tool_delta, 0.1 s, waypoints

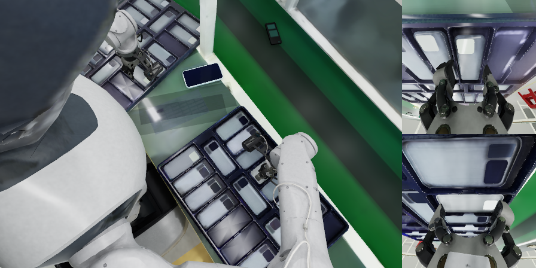R 242 852 134, 0 100 0, 80 0 60, 111. L -257 861 531, 0 100 0, -65 0 -76, 61. Camera 889, 0 96 30, 100 0 0

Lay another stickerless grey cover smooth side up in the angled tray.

R502501488500501498510 L500503491499499500502
